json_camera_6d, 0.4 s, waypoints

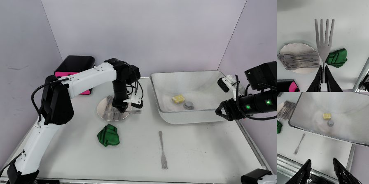R 322 69 560, -22 27 94, 94 -22 28, 50. L -78 92 733, 1 77 64, -8 64 -77, 5. Camera 677, 2 -75 -66
{"right": {"position": [0.322, 0.069, 0.560], "rotation": [-0.281, -0.938, 0.201, 0.935, -0.221, 0.277], "gripper": 0.050}, "left": {"position": [-0.078, 0.092, 0.733], "rotation": [0.997, 0.042, -0.067, -0.078, 0.637, -0.767], "gripper": 0.005}}

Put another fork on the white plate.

{"right": {"position": [0.322, 0.069, 0.560], "rotation": [-0.282, -0.938, 0.200, 0.934, -0.222, 0.279], "gripper": 0.050}, "left": {"position": [-0.120, 0.052, 0.769], "rotation": [0.774, -0.457, 0.439, 0.615, 0.372, -0.696], "gripper": 0.000}}
